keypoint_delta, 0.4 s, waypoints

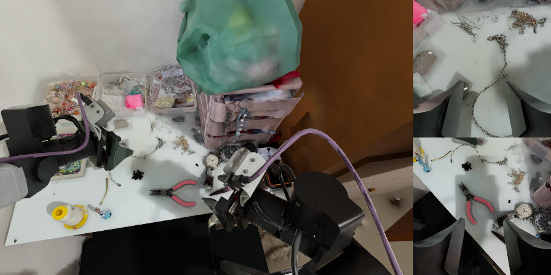R 49 412 104, -76 37 53, 57 0 82, 51. L -183 504 242, 64 49 59, 72 -10 -69, 54. Camera 564, 7 88 47, 100 -8 0

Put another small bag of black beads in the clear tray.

R500500500497500496502500503 L606527586539446400599438448
